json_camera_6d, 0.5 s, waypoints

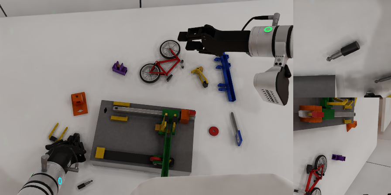R 89 -120 686, -81 -11 58, -51 -36 -78, 32. L -171 103 760, 10 -34 94, -99 -13 6, 9. Camera 753, 0 -43 -91
{"right": {"position": [0.089, -0.120, 0.686], "rotation": [-0.293, 0.925, -0.241, -0.509, -0.364, -0.780], "gripper": 0.032}, "left": {"position": [-0.171, 0.103, 0.760], "rotation": [-0.103, 0.933, 0.345, -0.990, -0.131, 0.057], "gripper": 0.009}}

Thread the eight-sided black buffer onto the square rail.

{"right": {"position": [0.088, -0.121, 0.685], "rotation": [-0.294, 0.925, -0.242, -0.509, -0.365, -0.780], "gripper": 0.033}, "left": {"position": [-0.165, 0.086, 0.732], "rotation": [-0.113, 0.932, 0.344, -0.989, -0.140, 0.053], "gripper": 0.000}}
